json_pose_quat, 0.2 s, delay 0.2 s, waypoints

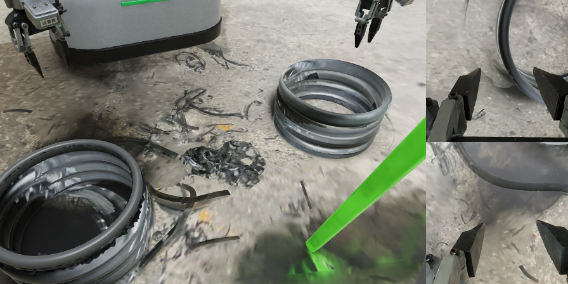R 294 -282 202, 5 2 -100, 39 -92 0, 55. L 447 435 197, 8 -1 -100, 20 -98 3, 55. Camera 946 -231 530, -65 32 -68, 43 90 2
{"right": {"position": [0.294, -0.282, 0.202], "rotation": [0.003, -0.979, -0.201, -0.025], "gripper": 0.055}, "left": {"position": [0.447, 0.435, 0.197], "rotation": [0.011, 0.994, 0.103, 0.041], "gripper": 0.055}}

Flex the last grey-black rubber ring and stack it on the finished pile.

{"done": true}
